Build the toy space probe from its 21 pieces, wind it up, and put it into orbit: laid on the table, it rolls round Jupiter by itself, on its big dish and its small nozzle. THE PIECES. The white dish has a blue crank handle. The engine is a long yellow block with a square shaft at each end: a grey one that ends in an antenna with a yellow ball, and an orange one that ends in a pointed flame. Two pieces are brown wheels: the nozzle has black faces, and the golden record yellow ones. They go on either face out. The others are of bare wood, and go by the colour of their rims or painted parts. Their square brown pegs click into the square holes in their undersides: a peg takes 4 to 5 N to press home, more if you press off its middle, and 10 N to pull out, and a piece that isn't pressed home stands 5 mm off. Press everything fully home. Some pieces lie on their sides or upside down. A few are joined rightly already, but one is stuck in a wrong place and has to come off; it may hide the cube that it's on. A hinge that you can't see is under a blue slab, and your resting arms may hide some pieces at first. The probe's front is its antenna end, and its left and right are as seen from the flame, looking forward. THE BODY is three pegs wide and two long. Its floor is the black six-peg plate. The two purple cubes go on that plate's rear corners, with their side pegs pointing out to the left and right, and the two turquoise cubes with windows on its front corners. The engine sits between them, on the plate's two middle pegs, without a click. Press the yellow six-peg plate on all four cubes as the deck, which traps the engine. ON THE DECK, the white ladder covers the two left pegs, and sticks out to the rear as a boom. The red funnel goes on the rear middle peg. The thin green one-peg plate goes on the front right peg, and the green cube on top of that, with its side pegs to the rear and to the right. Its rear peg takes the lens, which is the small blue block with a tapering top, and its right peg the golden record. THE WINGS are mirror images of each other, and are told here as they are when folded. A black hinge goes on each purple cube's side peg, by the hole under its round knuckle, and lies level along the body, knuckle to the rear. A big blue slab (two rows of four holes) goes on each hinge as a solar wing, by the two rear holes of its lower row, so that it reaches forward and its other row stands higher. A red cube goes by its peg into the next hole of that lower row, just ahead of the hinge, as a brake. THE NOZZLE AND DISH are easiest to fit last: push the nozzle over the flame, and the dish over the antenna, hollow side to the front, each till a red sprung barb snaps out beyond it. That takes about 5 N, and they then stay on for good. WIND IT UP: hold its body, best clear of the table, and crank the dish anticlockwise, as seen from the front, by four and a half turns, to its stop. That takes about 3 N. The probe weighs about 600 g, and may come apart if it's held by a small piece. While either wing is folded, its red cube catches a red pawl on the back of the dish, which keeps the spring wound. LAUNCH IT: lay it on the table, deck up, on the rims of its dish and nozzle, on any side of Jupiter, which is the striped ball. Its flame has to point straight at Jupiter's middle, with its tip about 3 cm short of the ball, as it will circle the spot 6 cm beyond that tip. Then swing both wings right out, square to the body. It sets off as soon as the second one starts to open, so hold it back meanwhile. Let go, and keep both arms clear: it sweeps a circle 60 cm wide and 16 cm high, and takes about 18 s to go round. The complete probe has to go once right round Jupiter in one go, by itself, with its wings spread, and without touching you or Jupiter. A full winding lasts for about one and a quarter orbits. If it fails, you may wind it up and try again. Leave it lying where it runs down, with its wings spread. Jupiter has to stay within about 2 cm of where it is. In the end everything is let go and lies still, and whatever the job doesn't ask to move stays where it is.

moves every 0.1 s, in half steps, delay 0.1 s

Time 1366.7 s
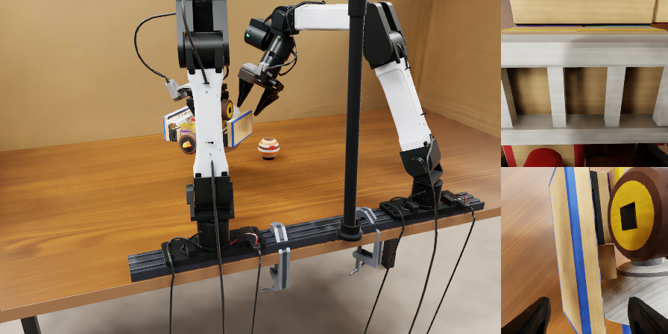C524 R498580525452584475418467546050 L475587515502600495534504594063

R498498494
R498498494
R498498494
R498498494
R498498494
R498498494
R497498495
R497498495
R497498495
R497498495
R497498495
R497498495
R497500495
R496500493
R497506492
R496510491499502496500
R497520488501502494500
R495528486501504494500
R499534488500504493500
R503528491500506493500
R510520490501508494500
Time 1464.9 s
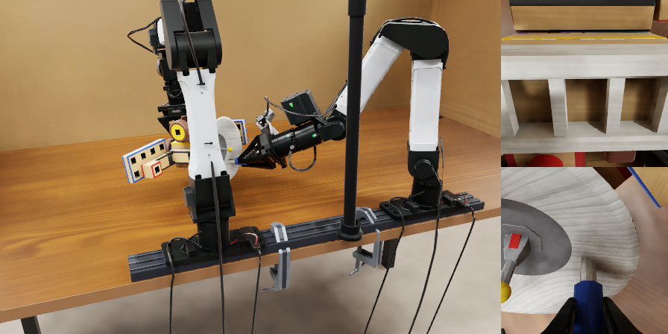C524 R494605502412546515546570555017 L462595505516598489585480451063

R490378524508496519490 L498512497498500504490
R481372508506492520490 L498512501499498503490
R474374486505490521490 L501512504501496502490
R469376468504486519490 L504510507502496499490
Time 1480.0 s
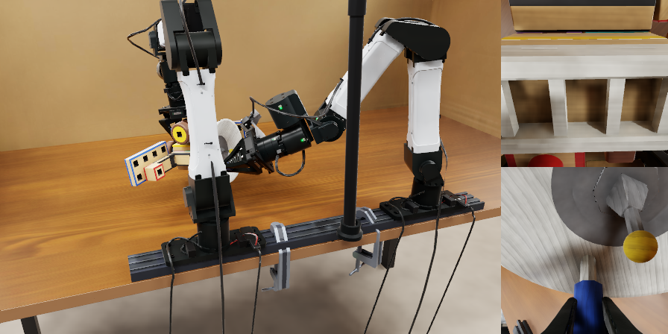C524 R486603485412545514545569556017 L463596505518598489585479453063

R550540594505514497490 L488496475493510507490
R545514602507516500490 L483498475491510508490
R536482603508514504490 L483500478492508510490
R529452603510514510490 L484502480492508510490
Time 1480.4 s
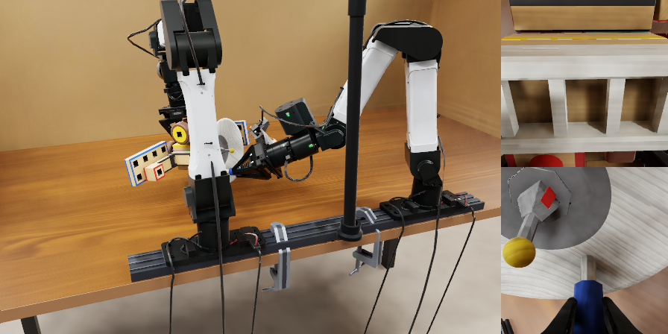C524 R491609493412546513545570555017 L463596505518598489585479452063

R523422591510510515490 L486502483494506509490
R514396578511506519490 L487502485495504506490
R503378558511504519490 L489502491496502505490
R491362540510498522490 L489502495499500506490
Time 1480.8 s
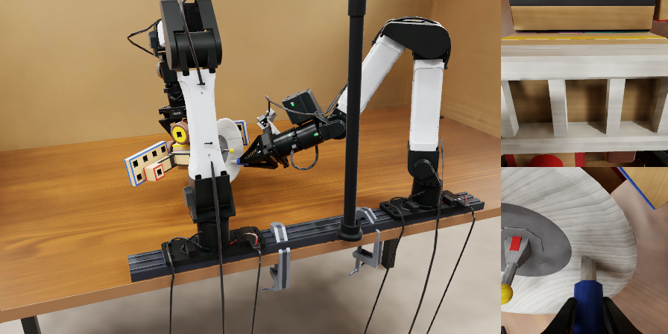C524 R496605502413547514546570555017 L463596505518598490585479452063

R477356516509494523490 L492502498499498506490
R469352497507490524490 L492500503501496504490
R461360471506488523490 L495500506502496503490
R455368451503486522490 L500498510504494499490
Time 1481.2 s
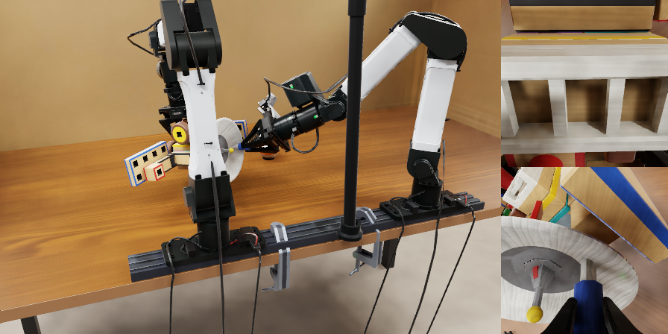C524 R496597506414549516549569554017 L463596505518598489585479451063

R453394428500484517490 L505494511505492497490
R455418412496482512490 L511492512507492493490
R460452402493482507490 L516490513509492492490
R465486395491482501490 L521488513509492489490
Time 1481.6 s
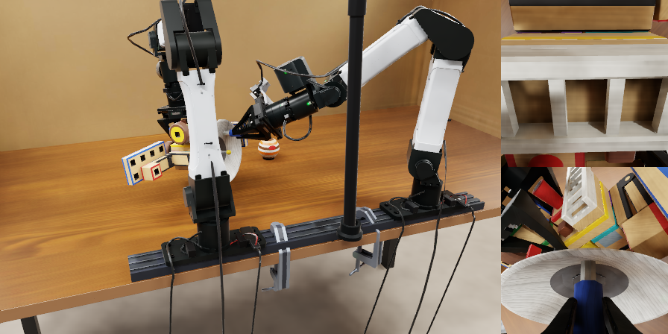C524 R490587501413547518548568556017 L462596505516598489585481451063

R474524401491484494490 L520486508507492488490
R483554408492484488490 L518486505506494491490
R493556425492484488490 L516486506506494491490
R502572443493488486490 L514486503506496491490
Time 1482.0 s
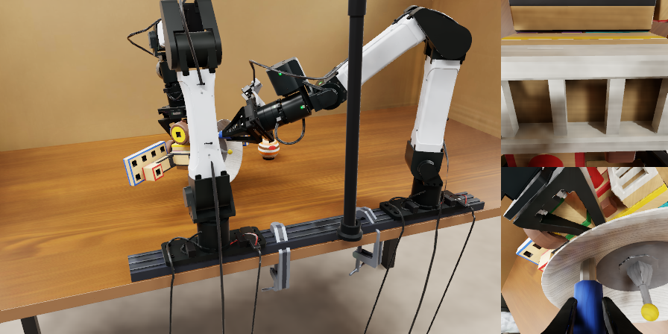C524 R485586492412545517546569556017 L463596505517598489585480452063

R511580456494492485490 L512486499504498492490
R514586464496494483490 L511486498504500495490
R518578473498496482490 L509486496
R520574484498498482490 L508486494502500496490
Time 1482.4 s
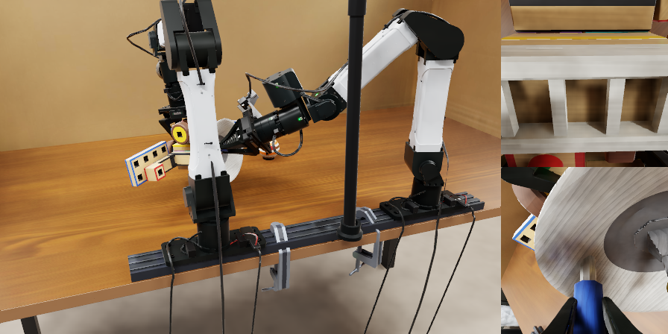C524 R484592486413546515546569557017 L463596505518598490586479453063

R523568491497500485490 L505488494
R523564494498500487490 L503488491
R522560497498500487490 L503488491499502498490
R521554498498500487490 L502488489
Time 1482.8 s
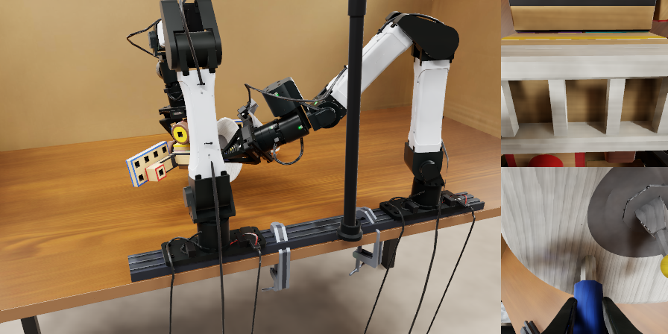C524 R484597485413548514547568557017 L464596505519598490586478453063

R521546498498500487490 L504486488
R521546498498500487490 L508482487499502496490
R521546498498500487490 L508482487
R521546498498502487490 L508482487
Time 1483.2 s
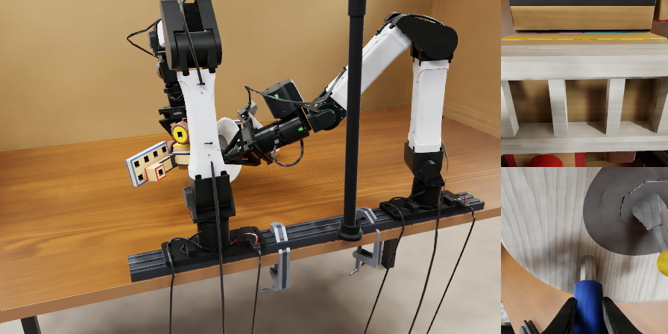C524 R484597484413548514547568557017 L463596505519598489586479453063

R520544501498502487490 L506486491
R518542502499502488490 L504488495502502499490
R518542502499502488490 L504488495
R518544502498502487490 L503488493
R518542502498502487490 L504488495
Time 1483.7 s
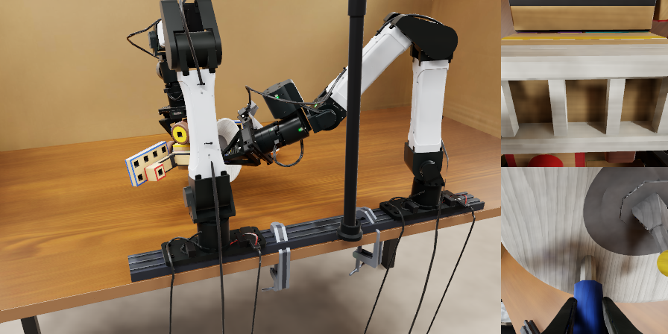C524 R484597484413548514546568557017 L463596505518598489586479453063

R518542502498502487490 L504488495
R518542502498502487490 L504488495
R518542502499500488490 L504488495
R518542502499500488490 L504488495
R518542502499502488490 L504488495
R518542502498502487490 L504488495
R518542502498500487490 L504490495
